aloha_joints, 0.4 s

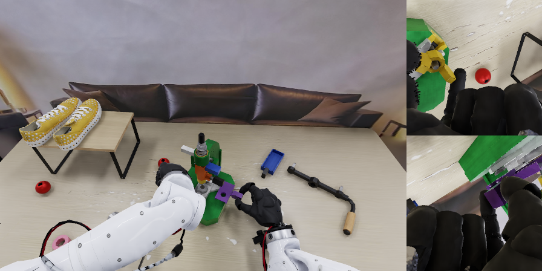R joints -68 -48 11 -81 -1 2 -64, 451 -119 75, 44 86 -25, -89 46 0, 14, tips -37 -137 192, -18 -152 190, -42 -128 96, -29 -131 86, -8 -124 83. L joints 63 -71 -31 -94 99 38 -66, 462 85 80, 1 -1 -100, 92 38 0, 46, tips -26 120 204, -16 176 191, -28 134 93, -16 135 89, 2 128 78. Camera 83 -17 686, 72 1 -69, 1 -100 -1
[1.093, -1.235, -0.535, -1.647, 1.732, 0.671, -1.158, 0.48, -0.026, 0.120, 0.204, -0.016, 0.176, 0.191, -0.028, 0.134, 0.093, -0.016, 0.135, 0.089, 0.002, 0.128, 0.078, -1.188, -0.830, 0.195, -1.415, -0.016, 0.036, -1.110, 0.15, -0.037, -0.137, 0.192, -0.018, -0.152, 0.190, -0.042, -0.128, 0.096, -0.029, -0.131, 0.086, -0.008, -0.124, 0.083]

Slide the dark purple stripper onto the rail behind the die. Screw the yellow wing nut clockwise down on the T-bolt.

[1.107, -1.121, -0.542, -1.722, 1.566, 0.505, -0.953, 0.00, -0.027, 0.120, 0.204, -0.017, 0.176, 0.191, -0.028, 0.134, 0.093, -0.016, 0.135, 0.089, 0.002, 0.128, 0.078, -1.188, -0.830, 0.195, -1.415, -0.016, 0.036, -1.110, 0.00, -0.037, -0.137, 0.192, -0.018, -0.152, 0.190, -0.042, -0.128, 0.096, -0.029, -0.131, 0.086, -0.008, -0.124, 0.083]
